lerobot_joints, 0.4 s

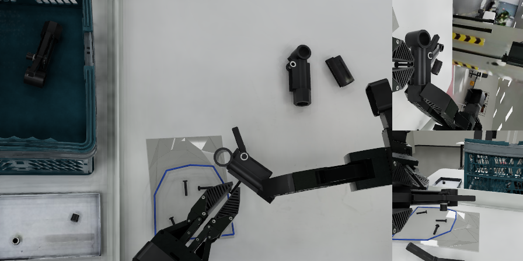R joints -40 -21 25 -50 -21 73 75, 411 -113 113, -8 90 -42, 10 -41 -91, 30. L joints -20 26 -78 -67 46 -39 3, 406 -51 98, 70 -70 -11, -67 -70 25, 7. Camera 295 193 846, 26 -25 -93, -6 -97 24
{"right_j1.pos": -39.5, "right_j2.pos": -20.9, "right_j3.pos": 25.2, "right_j4.pos": -49.6, "right_j5.pos": -21.4, "right_j6.pos": 73.1, "right_j7.pos": 75.2, "right_grip.pos": 28, "left_j1.pos": -19.8, "left_j2.pos": 26.2, "left_j3.pos": -78.2, "left_j4.pos": -66.9, "left_j5.pos": 45.9, "left_j6.pos": -38.8, "left_j7.pos": 3.0, "left_grip.pos": 7}

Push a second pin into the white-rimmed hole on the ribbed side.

{"right_j1.pos": -39.5, "right_j2.pos": -20.9, "right_j3.pos": 25.2, "right_j4.pos": -49.7, "right_j5.pos": -21.4, "right_j6.pos": 73.2, "right_j7.pos": 75.1, "right_grip.pos": 0, "left_j1.pos": -19.9, "left_j2.pos": 26.1, "left_j3.pos": -78.1, "left_j4.pos": -66.8, "left_j5.pos": 46.0, "left_j6.pos": -38.7, "left_j7.pos": 3.0, "left_grip.pos": 0}
